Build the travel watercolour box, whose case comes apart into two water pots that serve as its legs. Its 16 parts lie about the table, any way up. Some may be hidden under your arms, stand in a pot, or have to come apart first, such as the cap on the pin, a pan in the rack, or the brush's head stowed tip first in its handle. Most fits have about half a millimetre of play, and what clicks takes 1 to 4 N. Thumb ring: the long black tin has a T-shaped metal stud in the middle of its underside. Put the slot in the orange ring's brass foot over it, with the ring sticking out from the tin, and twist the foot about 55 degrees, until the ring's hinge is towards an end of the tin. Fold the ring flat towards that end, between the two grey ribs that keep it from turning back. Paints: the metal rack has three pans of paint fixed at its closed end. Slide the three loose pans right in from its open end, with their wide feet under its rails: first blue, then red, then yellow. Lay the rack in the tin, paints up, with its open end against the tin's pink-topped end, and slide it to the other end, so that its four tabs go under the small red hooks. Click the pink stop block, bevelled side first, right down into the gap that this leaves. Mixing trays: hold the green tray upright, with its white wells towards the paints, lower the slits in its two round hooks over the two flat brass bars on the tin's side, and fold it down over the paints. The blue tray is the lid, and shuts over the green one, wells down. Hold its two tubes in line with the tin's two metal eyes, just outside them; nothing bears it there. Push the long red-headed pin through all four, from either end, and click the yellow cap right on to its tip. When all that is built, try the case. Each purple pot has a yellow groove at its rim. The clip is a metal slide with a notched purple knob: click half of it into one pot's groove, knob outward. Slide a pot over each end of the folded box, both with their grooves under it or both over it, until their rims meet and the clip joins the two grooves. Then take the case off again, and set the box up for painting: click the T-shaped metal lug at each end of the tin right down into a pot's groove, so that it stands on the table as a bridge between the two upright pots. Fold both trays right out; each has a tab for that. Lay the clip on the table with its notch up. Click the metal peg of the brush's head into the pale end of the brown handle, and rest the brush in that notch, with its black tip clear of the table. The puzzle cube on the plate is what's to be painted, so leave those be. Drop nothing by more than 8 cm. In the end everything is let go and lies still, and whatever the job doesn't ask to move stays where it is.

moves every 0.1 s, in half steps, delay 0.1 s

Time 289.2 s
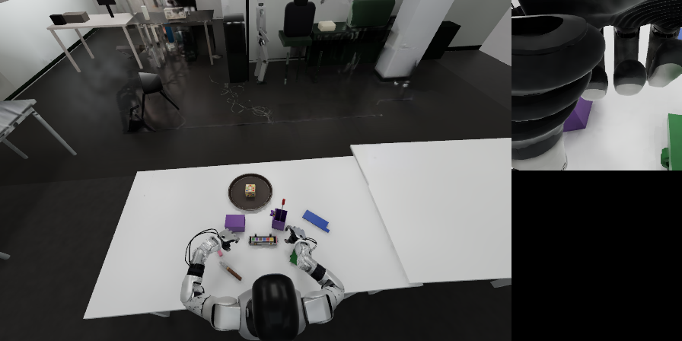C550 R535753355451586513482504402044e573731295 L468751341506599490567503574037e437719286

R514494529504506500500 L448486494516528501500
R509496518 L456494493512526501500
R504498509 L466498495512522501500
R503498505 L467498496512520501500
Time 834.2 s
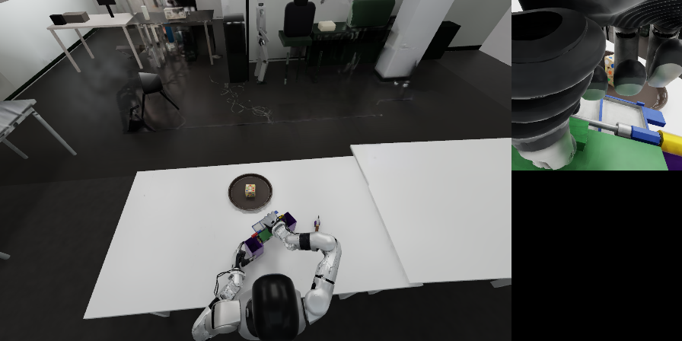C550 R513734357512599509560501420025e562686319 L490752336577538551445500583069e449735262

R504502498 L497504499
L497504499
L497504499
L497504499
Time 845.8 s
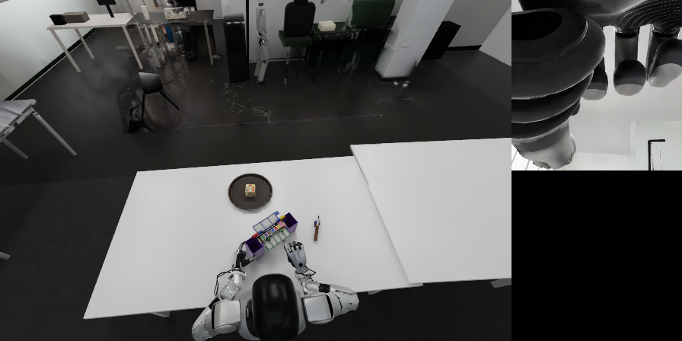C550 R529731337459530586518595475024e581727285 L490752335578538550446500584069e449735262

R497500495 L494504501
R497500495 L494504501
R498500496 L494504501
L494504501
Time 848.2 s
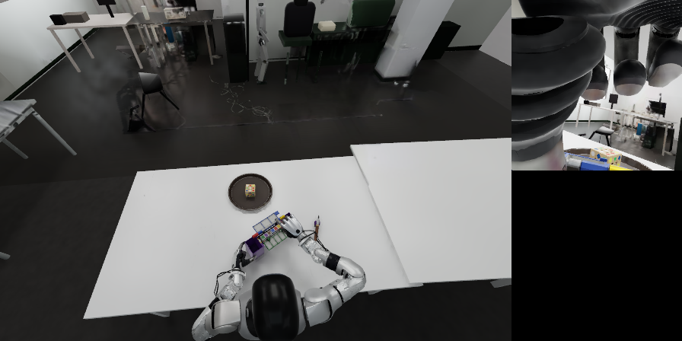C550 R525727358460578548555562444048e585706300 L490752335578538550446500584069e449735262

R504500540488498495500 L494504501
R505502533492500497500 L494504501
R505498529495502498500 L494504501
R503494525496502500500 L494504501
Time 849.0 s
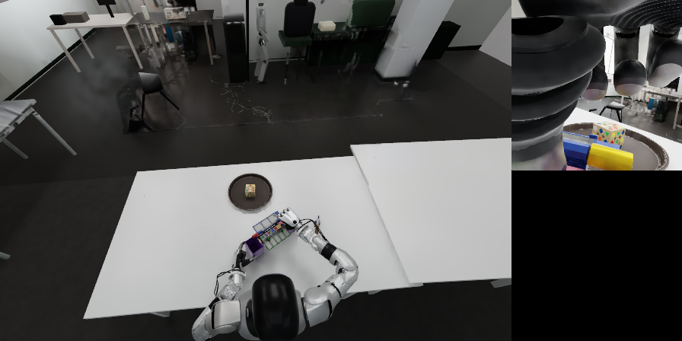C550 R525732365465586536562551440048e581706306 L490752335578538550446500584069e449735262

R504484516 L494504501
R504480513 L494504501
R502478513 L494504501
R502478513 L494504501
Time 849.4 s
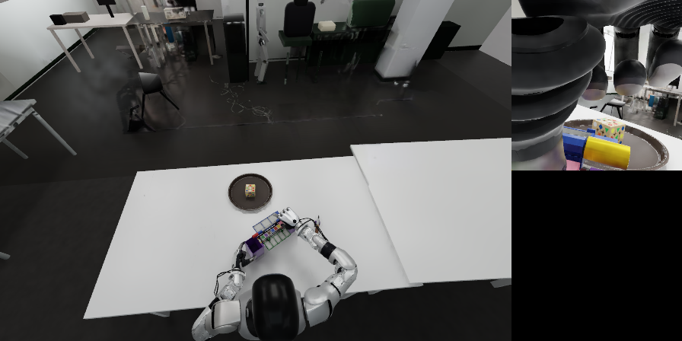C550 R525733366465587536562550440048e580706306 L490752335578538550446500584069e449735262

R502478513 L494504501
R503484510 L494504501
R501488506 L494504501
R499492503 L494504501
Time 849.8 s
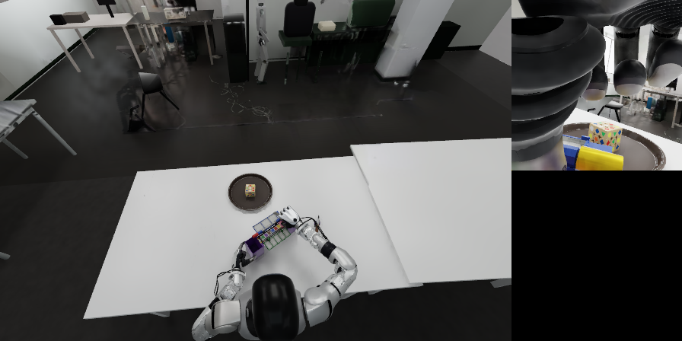C550 R525731367464586537561551439048e580706307 L490752335578538550446500584069e449735262

R499494503 L494504501
R500498500 L494504501
L494504501
L494504501
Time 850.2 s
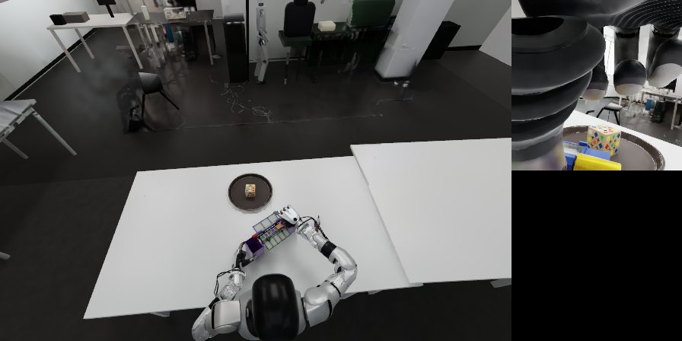C550 R525730368464585537560552440048e580706307 L490752335578538550446500584069e449735262

L494504501
R499506498 L494504501
R497510499 L494504501
R496516497 L494504501
R498520496 L494504501
R501522497 L494504501
R501520497 L494504501
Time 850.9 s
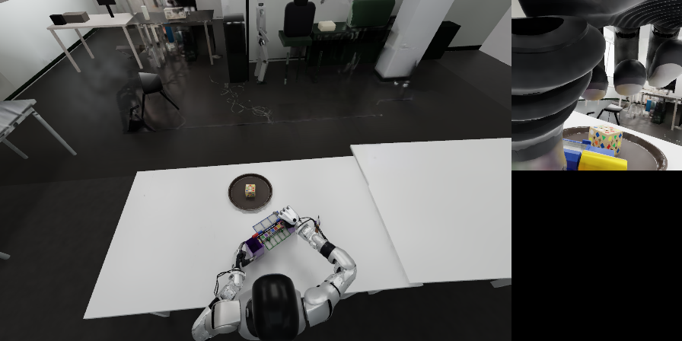C550 R525731367463585537559553439048e579706307 L490752335578538550446500584069e449735262

R503520496 L494504501
R504522496 L494504501
R504522494 L494504501
R502520495 L494504501
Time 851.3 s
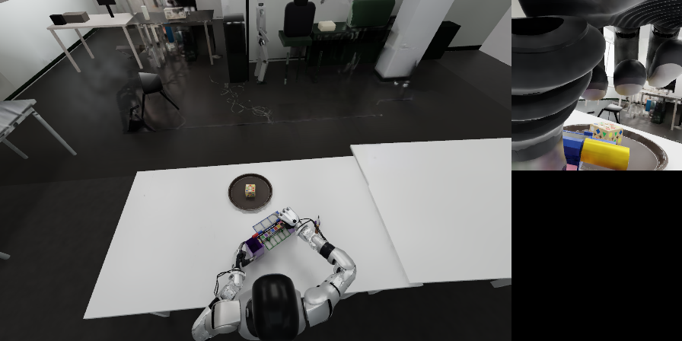C550 R525733367462585538559553440048e579707307 L490752335578538550446500584069e449735262

R503524492 L494504501
R502528490496498496500 L494504501
R502528490495498494500 L494504501
R503528492495498494500 L494504501
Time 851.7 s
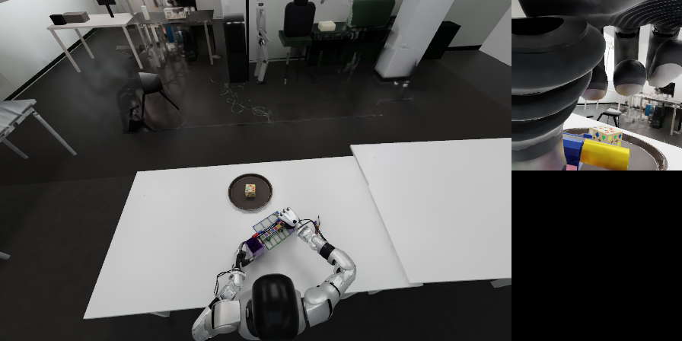C550 R525733367462583540559555441048e579708306 L490752335578538550446500584069e449735262

R503528492493500495500 L494504501
R503526492493500495500 L494504501
R502526490493500495500 L494504501
R505528491493500495500 L494504501
R505526491493498495500 L494504501
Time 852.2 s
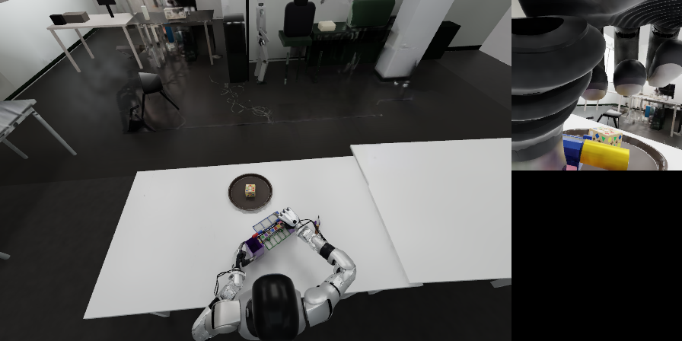C550 R525733367461583540559556441048e579708306 L490752335578538550446500584069e449735262

R503526492492498493500 L494504501
R502526490492498493500 L494504501
R503526492492500493500 L494504501
R503524492493500495500 L494504501
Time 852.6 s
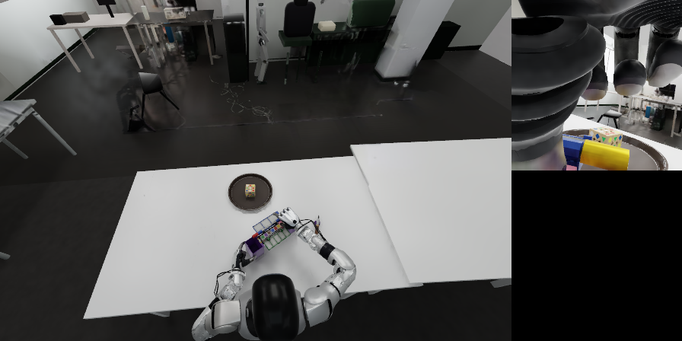C550 R525733367461583540559556441048e579708306 L490752335578538550446500584069e449735262

R505526491493500495500 L494504501
R503526492493500495500 L494504501
R503526492492500493500 L494504501
R503526492492500493500 L494504501
R503520492492500493500 L496502502
R502512495493500495500 L496500502
R501504497493498495500 L498498501
R500494500494498496500 L498498501
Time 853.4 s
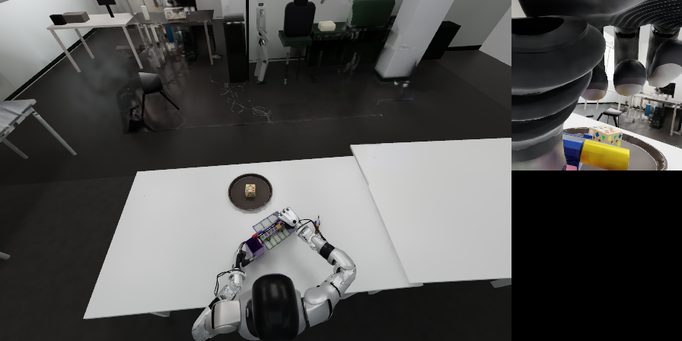C550 R525733367463584540559554441048e579707306 L490752335578539550446500584069e449735262

R502478499
R502462499
R511444481 L498498501500498500518
R521436465 L498498501500498500518
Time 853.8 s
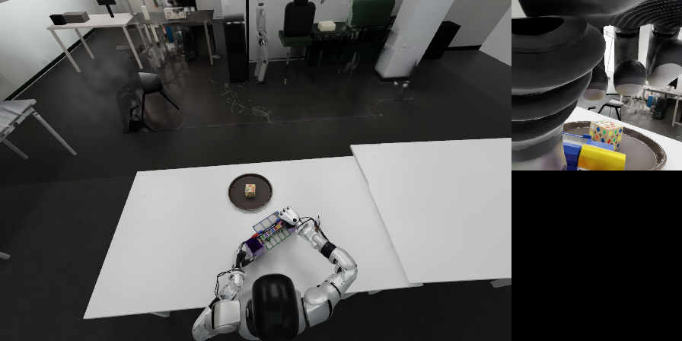C550 R526730366465587536561550439048e580705306 L490752335577540550446500584070e449735263

R515452468 L498498501500498500514
R506472453511502513500 L509476509510502493500
R506484437520504522500 L509476509510502493500
R511482423529508526500 L507482505506502495500
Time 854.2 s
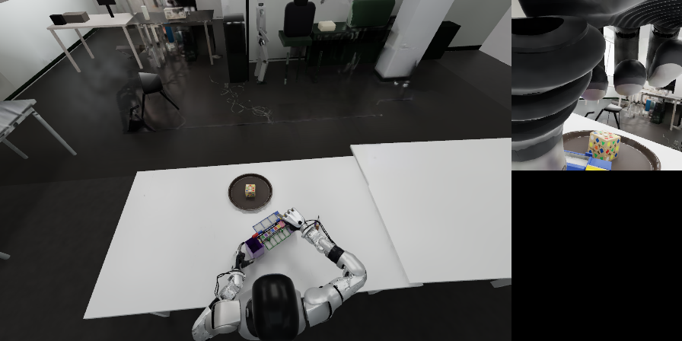C550 R530724359463584539559554439048e585701300 L489754335575543549444503583081e449735262

R504476422534506528500 L504490503
R499478445528504520500 L502494504
R502478450527502518500 L482492491
R506484445527504518500 L465488479
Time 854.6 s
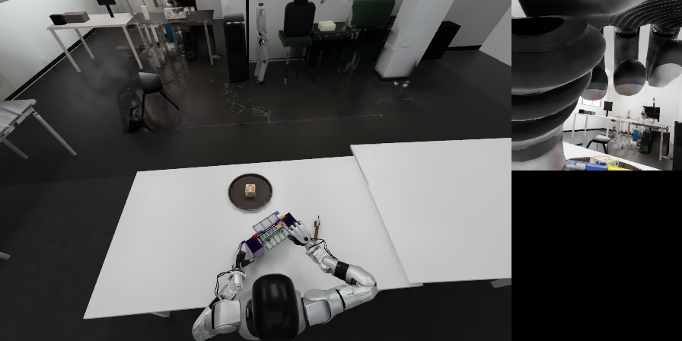C550 R532723347454572552547570445048e590700290 L489753335576541550445501583081e448735262

R507492447521504514500 L454480469
R503490461517502512500 L455472473
R500492478510500506500 L469476482
R500498487 L476476487
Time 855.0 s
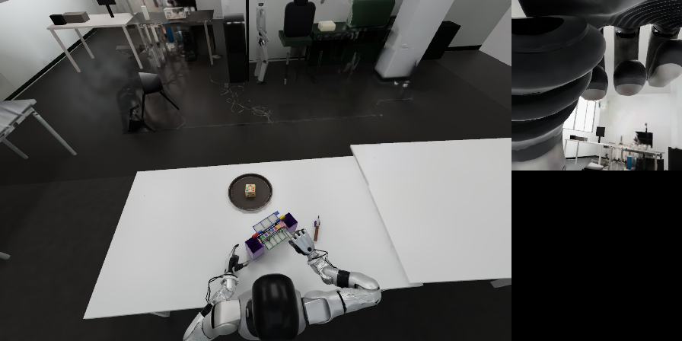C550 R533721340450561561539579452048e591699287 L482750330576542550445502583081e444729256

R498500492 L478478487
R499502494 L478480487
R499504494 L479480490
R499504494 L486488494
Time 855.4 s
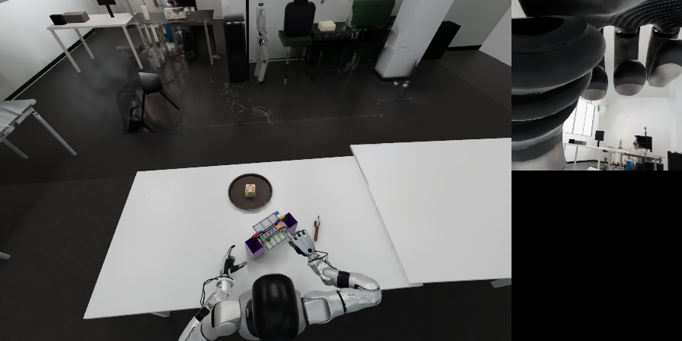C550 R533720340450560562538580453048e591699286 L478746327576541550445502583081e441725253

R500502496 L488490495
L490490494
L488488493
L488488493
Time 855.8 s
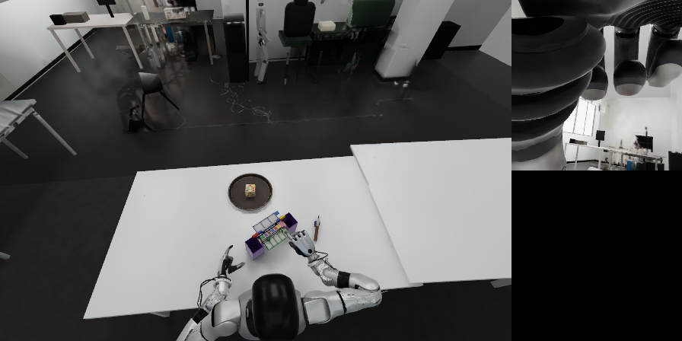C550 R533721339450560562539580453048e591699286 L476744326576541550445501583081e440723251

Re500510496 L488490493
Re500510496 L491494495
R497494504 L495498498
R498494505
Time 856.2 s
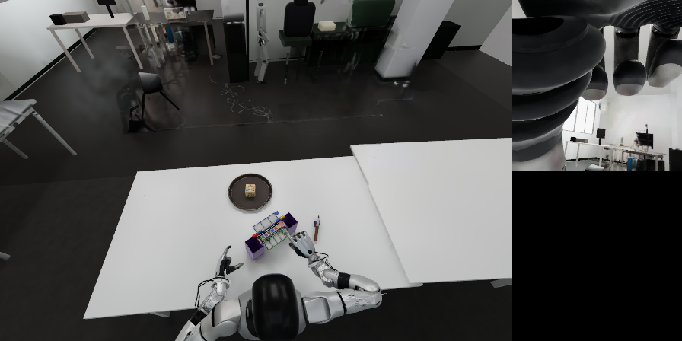C550 R533721338449561561539579453048e592700285 L475742326576540550445501583081e439721250

hold
L497502499
hold
hold
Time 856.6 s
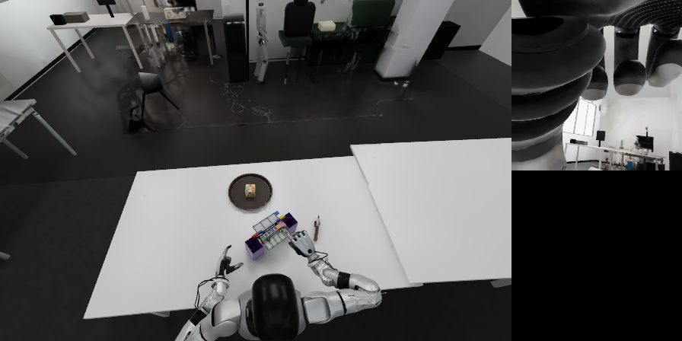C550 R533721339449560562539580454048e592700285 L475742326576540550445501583081e439721250

L499504498
hold
hold
hold
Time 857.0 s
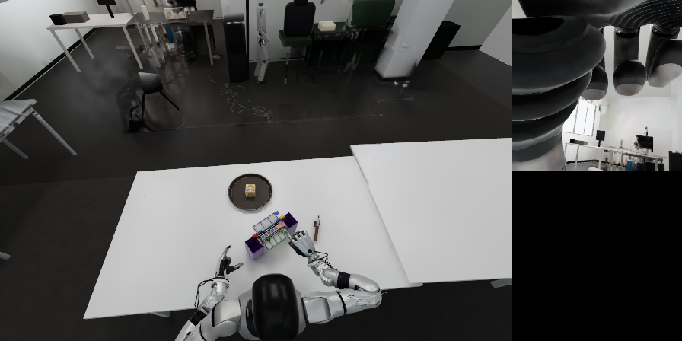C550 R533721339450560562539580454048e592700285 L475742326576541550445501583081e439721250

hold
hold
hold
hold
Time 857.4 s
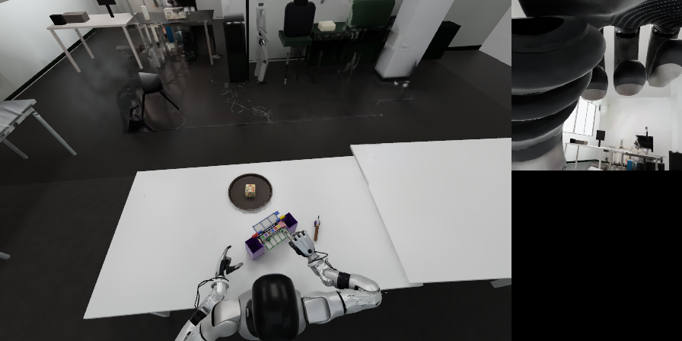C550 R533721339449560562539580453048e592700285 L475743326576541550445502583081e439721250

hold
hold
hold
hold
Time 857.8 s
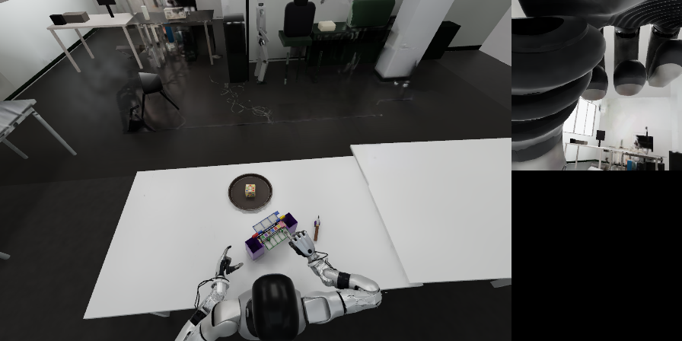C550 R533721339449560562539580453048e592700285 L475743325576541550445502583081e439721250

hold
hold
hold
hold
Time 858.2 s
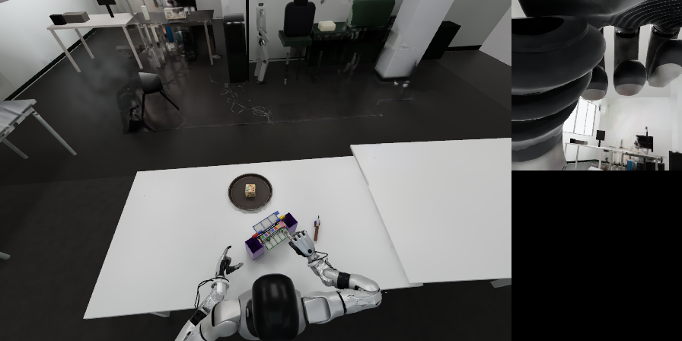C550 R533721339449560562539580453048e592700285 L475743325576541550445502583081e439721250

done
